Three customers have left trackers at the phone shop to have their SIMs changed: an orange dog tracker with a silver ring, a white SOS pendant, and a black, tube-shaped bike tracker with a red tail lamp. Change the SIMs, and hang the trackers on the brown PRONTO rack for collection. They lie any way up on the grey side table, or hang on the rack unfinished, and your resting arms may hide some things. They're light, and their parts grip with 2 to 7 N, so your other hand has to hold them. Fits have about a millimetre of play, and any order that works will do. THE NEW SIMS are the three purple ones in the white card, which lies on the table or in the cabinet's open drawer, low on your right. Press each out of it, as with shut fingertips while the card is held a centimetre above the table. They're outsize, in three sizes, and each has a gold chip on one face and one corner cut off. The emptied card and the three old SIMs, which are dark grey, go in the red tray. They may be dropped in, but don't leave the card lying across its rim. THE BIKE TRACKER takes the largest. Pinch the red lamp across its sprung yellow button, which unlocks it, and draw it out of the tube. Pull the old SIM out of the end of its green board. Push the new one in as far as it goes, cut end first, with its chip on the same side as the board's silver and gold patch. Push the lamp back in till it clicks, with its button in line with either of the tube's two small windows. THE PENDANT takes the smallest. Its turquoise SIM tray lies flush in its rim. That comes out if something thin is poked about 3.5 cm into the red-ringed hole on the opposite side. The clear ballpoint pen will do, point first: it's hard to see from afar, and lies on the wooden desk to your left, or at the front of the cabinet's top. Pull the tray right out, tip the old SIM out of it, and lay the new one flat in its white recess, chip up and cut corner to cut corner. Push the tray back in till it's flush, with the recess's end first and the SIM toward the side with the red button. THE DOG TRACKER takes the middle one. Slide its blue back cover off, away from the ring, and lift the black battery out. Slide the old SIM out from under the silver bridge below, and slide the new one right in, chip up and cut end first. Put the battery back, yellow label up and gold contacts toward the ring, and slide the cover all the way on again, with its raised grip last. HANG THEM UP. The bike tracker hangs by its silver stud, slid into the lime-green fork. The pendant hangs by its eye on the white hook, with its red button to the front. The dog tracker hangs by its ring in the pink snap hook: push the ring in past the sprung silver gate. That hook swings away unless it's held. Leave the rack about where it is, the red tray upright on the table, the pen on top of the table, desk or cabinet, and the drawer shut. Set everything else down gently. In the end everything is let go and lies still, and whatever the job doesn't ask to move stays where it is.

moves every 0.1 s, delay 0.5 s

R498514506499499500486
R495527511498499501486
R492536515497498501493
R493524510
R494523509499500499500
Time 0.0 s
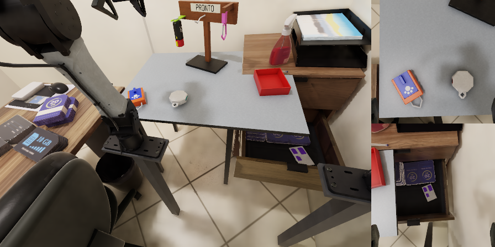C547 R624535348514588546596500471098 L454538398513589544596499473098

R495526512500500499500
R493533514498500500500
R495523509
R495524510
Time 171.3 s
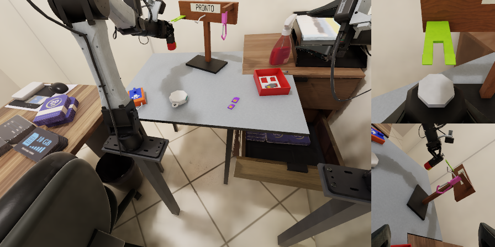C547 R570553364421511561530422554078 L475569457558535574578503437040

L506499503500501499490
L506499504
L506501505
L505502505500501499490
L504501505
L502501503
L501499502
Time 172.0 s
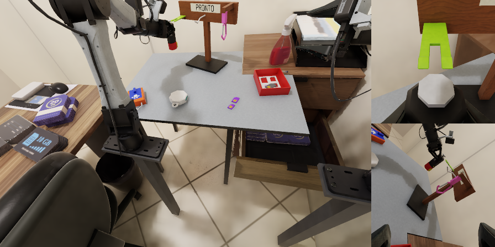C547 R570553364421511561530422554078 L477569458559535573577502436040

hold
hold
hold
hold
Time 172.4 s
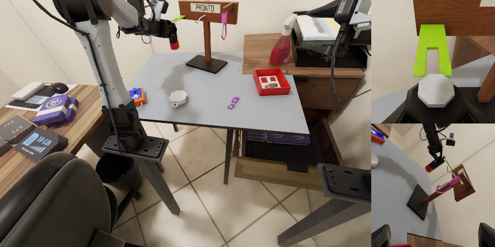C547 R570553364421511561530422554078 L478570459560535572577501436040

L502500503
L503499506
L504499506
L504499506
L504499507
L502500507
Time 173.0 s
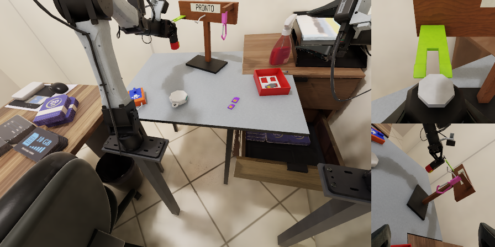C547 R570553364421511561530422554078 L479570459560535572577501436040

L501501505
L500501502
L499501501
L499501501
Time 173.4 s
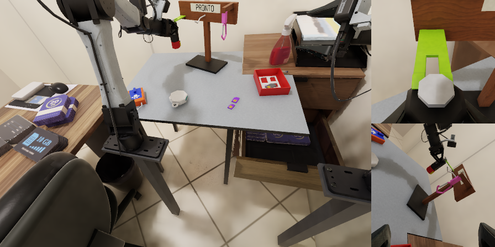C547 R570553364421511561530422554078 L480569461561534572576501435040

L498501501
L498501501
hold
hold
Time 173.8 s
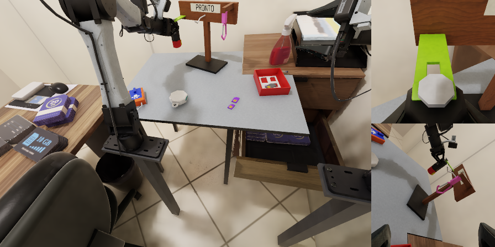C547 R570553364421511561530422554078 L481569462561534572576501435040

hold
hold
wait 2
L503500503
L505500506
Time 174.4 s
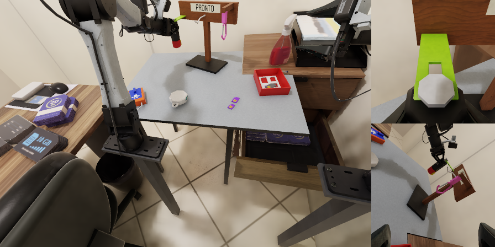C547 R570553364421511561530422554078 L481569463560534572576502436040

L507501507
L506502506
L505502505
L504501506
L505501506
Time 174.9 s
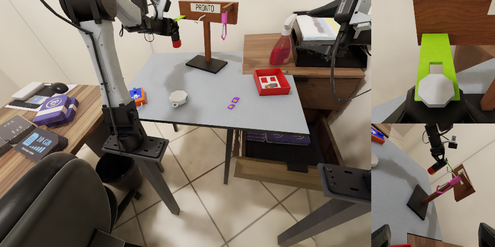C547 R570553364421511561530422554078 L481569463560534572577502436040

L505502505
L503502503
L501502501
hold
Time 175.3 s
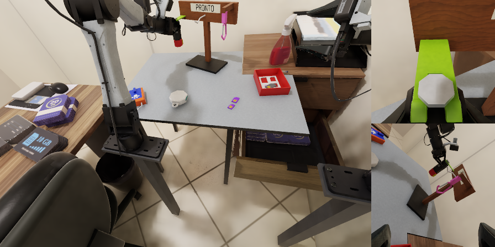C547 R570553364421511561530422554078 L483569465560534572576502436040

hold
hold
L500501500500500499530
L500500500500500499530
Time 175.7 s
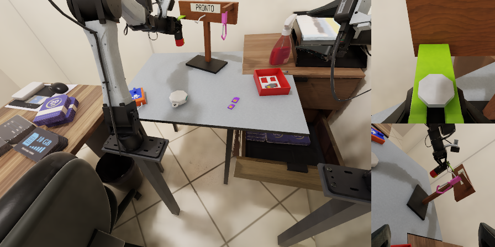C547 R570553364421511561530422554078 L484570467560534572576502436040

L500501500500500500524
hold
hold
hold
R487506501497502502520 L491499493
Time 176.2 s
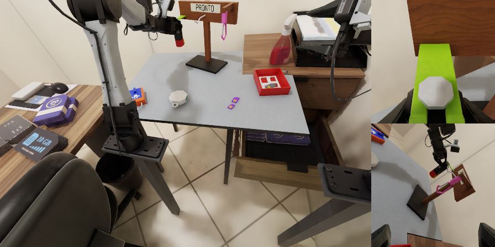C547 R570553364421511561530422554078 L484570467560534572577502436056

R473513502493505504520 L483496486
R464520502488507507510 L477494479
R473526502485509507500 L476491478
R478530505483512507500 L478485479
R476533507482513507500 L483486478
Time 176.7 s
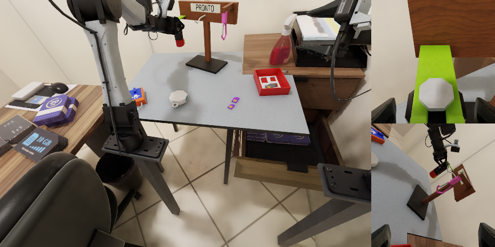C547 R570553364421511561530421554083 L484569467560534572577502436068

R471538507480514507500 L485489476
R482536507482513505500 L487492480
R482529509484514506500 L487493481
R476521511487514507500 L487494479
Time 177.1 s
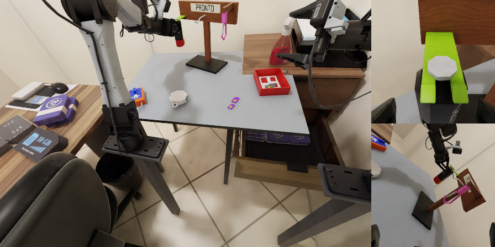C547 R558556364423512562535426557098 L479569463560534573577501436068

R468520510486514508500 L486494478499500501500
R469523511485515508500 L490493484
R470520512486516509500 L495493492
R470519512486516509500 L499497496
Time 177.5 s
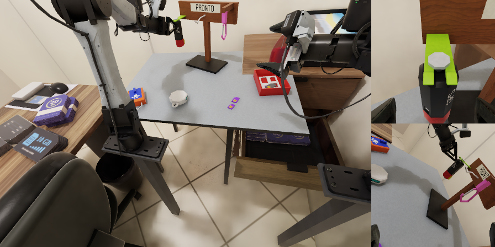C547 R548561365426516565542434563097 L477566459560534573577501436068

R482514510490513507500 L498498496
R482513510490513507500 L498497496
R476514509490513508500 L498497496
R466519507488513509500 L498497496
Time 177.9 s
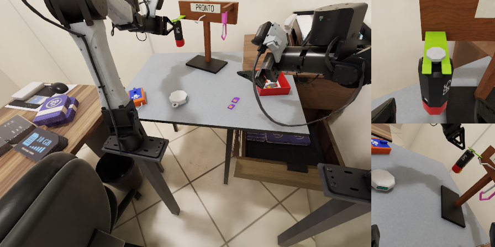C547 R534569366431521570551446567098 L475565456560534572577501436068

R479515506491511507500 L497497496
R481516506490512507500 L497497496
R476517506489512507500 L498496497
R467524504487511507500 L498495497
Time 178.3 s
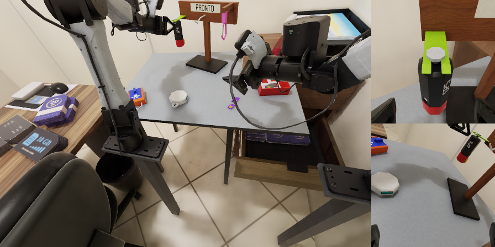C547 R527574367437526573559454567098 L475565456560534572577501436068

R479521503490510505500 L499496497
R479520503490511506500 L498496498
R474520504489511506500 L498500498
R465523503488511507500 L499503499
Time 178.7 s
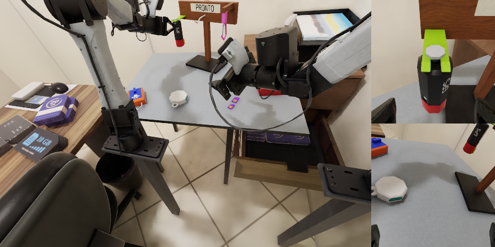C547 R517579368442530576567464565098 L475566456560535572577500436068

R465525502487512508500 L499503499
R465525503487513509500 L499504499
R466524503487513509500 L499503499
R467526505488513509500 L499503499
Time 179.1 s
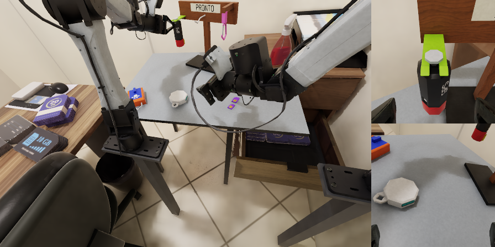C547 R508585368447536577573473563098 L475564456560534572577502436068

R467528507488513508500
R471528507490512507500
R481525512494509507500
R490521516497506506500
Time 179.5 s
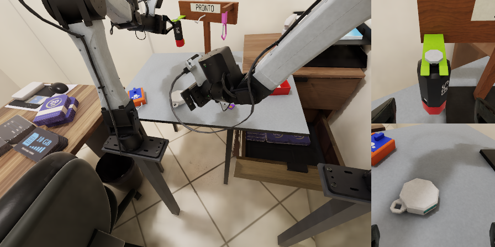C547 R495592369452544576579485559098 L475564455560534572577502436068

R495519517499504503500
R496517516499502502500
R499515517
R501514516500502502500
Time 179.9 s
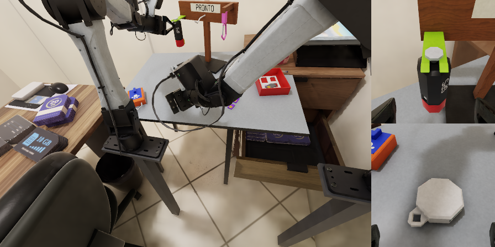C547 R484599371457549576586495551098 L475564455560535572577501436068

R500514514
R500513509
R503513505
R506512502498500499500
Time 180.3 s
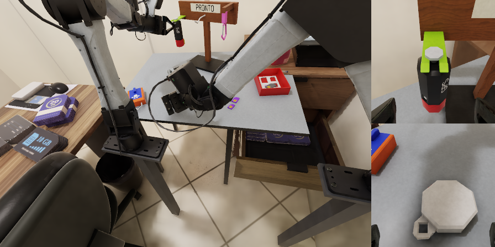C547 R481603374457549576587499550098 L475564455560535572577501436068

R509514501497500498500
R509514500497500497500
R509514500497501497500
R508513500498501498500
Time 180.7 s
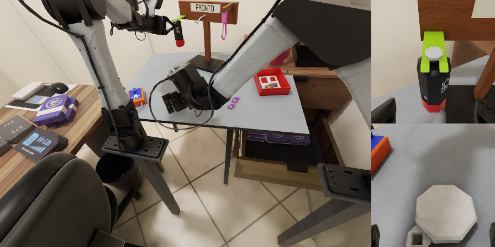C547 R480604377458548577587500548098 L475564455560535572577501436068

R508511501
R508511501
R508511501
R507511500
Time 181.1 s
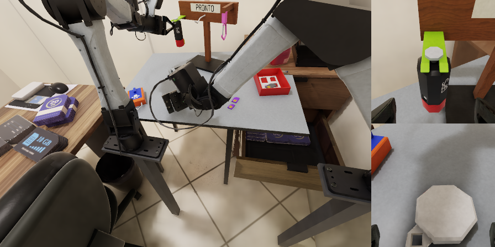C547 R480604377457548576587500549098 L475564455560535572577501436068

R505509500
R503507499
R502506499
R501505499
R500504500
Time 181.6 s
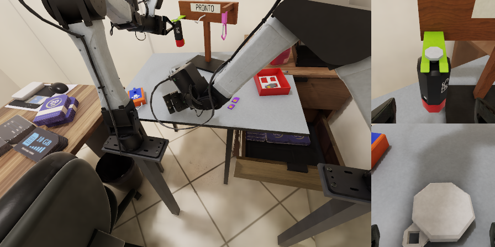C547 R482605378458549576588499548098 L475564455560535572577501436068

R500503500
R500502500
hold
hold
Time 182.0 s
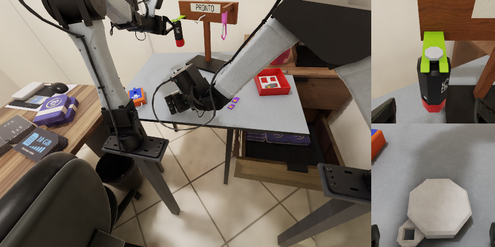C547 R482606378459550576588499548098 L475564455560535572577501436068

hold
R498505509
R497509516500499501500
R496509520
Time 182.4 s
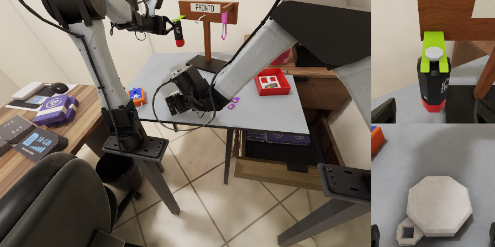C547 R483607377459550576588499548098 L475564455560535572577501436068

R491500520
R486493517502498502500
R484491514503498502500
R488492510503498501500
R490494509
R490494510
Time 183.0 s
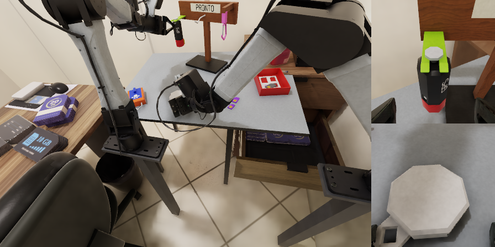C547 R484614381460553575588499547098 L475564455560535572577501436068

R489493511
R489493511
R491494509
R493494507
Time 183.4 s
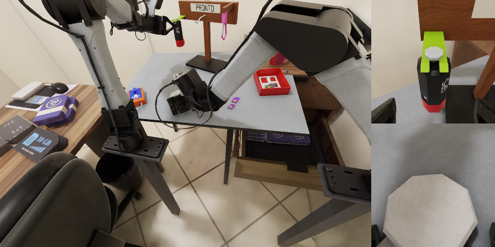C547 R482615384459552575588501548098 L475564455560535572577501436068

R494494505
R494494504
R494494503
R494494503
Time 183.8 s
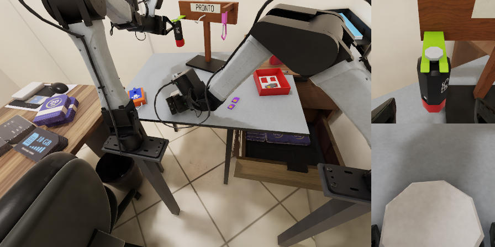C547 R481615386459551575588501548098 L475564455560535572577501436068

R495494503
R497495502
R498497501
hold
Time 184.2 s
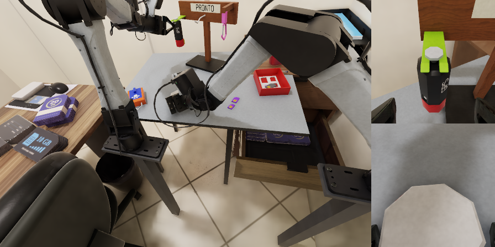C547 R480615387458551575588501548098 L475564455560535572577501436068

hold
hold
hold
hold
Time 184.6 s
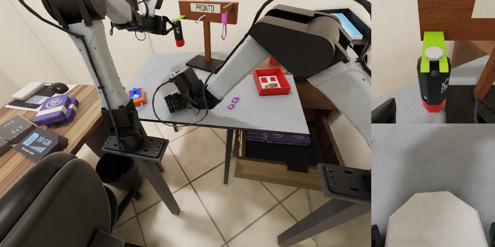C547 R479614388458550576587500549098 L475564455560535572577501436068

R500500500500500500491
R500500500500500500491
R500500500500500500482
R500500500499500500482
R500500500499500500482
R500500500500500500482
R500500500500500501491
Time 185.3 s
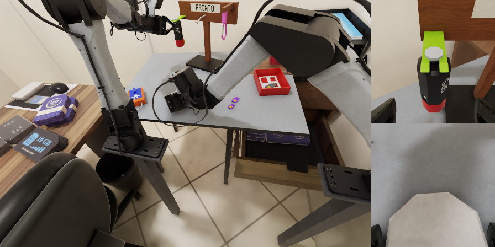C547 R479614388458550576587500549091 L475564455560535572577501436068

R500500500500500501491
R501500500500500501491
hold
hold
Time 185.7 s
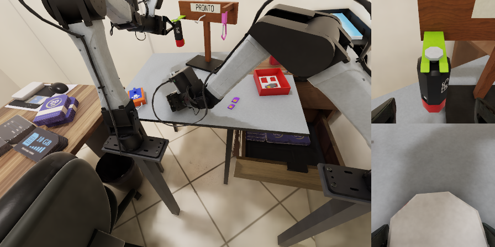C547 R479614388458550575587500549079 L475564455560535572577501436068

hold
hold
R502501499
R502501499
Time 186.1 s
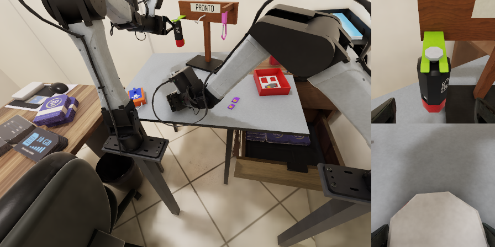C547 R479614388458550575587500549079 L475564455560535572577501436068

R502502499
R502502499
R502501499
hold
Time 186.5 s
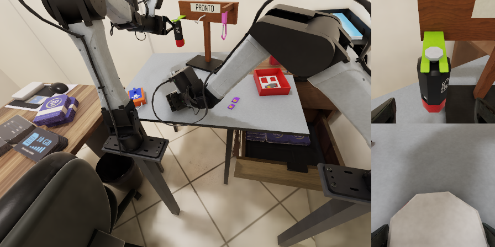C547 R478614388457550575587500549079 L474564455560535572577501436068

hold
hold
hold
hold
hold
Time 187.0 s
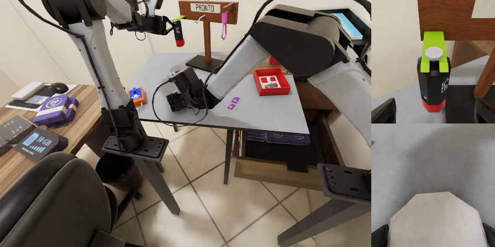C547 R479614388457550575587500549079 L474564455560535572577501436068

hold
R505486499496501504490
R510472498493501508490
R513458498491501512490
R506457501494500512490
R500444503494499517490
R498439502492497520490
R498444501492497518490
R501441503492497520490
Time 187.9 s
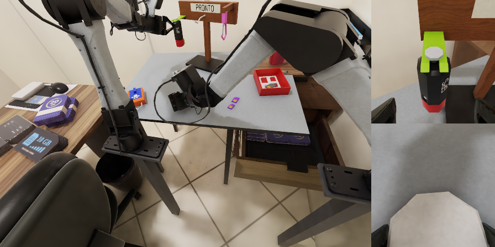C547 R482613387458554573588504548079 L474564455560535572577501436068

R503441502491497520490
R502448500492497518490
R501443503494497518490
R500441503496496517490
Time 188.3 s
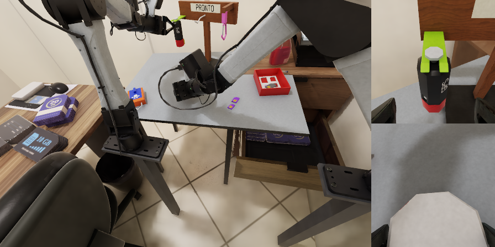C547 R486604388454556569588518544079 L474564455560535572577501436068

R501436505496496518490
R499438505499496516490
R507425508497496520490 L512481488502503496530
R515412509495495523490 L524463476503506492530
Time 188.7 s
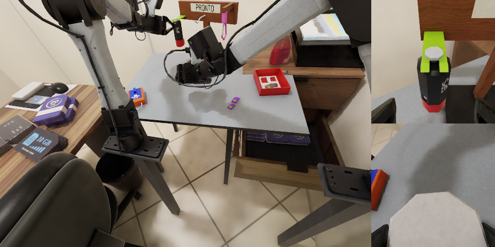C547 R490593390447555564585535540079 L474564455560535572577501436068

R510419509498496520490 L522463478503506492514
R512411510499496521490 L526453467506507490500
R516414506497494521490 L528455457507508488500
R509430501498493517490 L523468464505507490500
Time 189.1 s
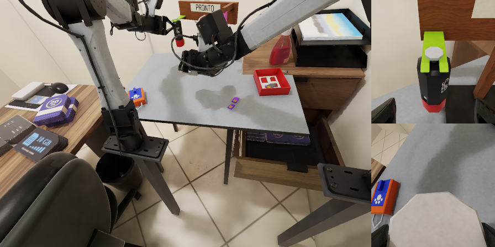C547 R494585391442555560581548535079 L475564455560535572577501436076

R510431504500494517490 L521475465503505491500
R508436500499494517490 L519486465501503492500
R512436500498494518490 L521489459501502492500
R509440500500495515490 L515487471501501493500
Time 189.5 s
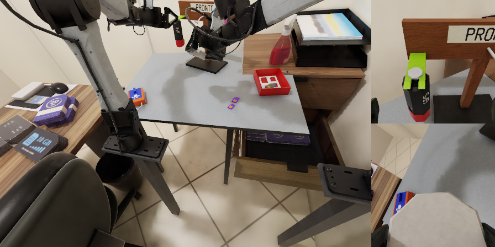C547 R502571396435552556573562527079 L478553448565526572574500433098

R507448498500495515490 L514489471501500494500
R504458495499494516490 L515493469500501494500
R507465495496494517490 L518494461501501494500
R506470495497495513490 L514492472501500495500
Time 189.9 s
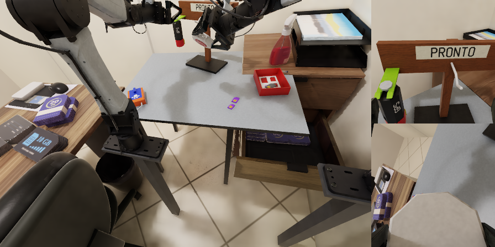C547 R509562398429548551565573521079 L484546436570516569571498429098

R505488494495495512490 L513494472501500494500
R503501495494494513490 L513497469501500494500
R506515497491494513490 L516499462501501493500
R504513498492494510490 L512497472501500494500
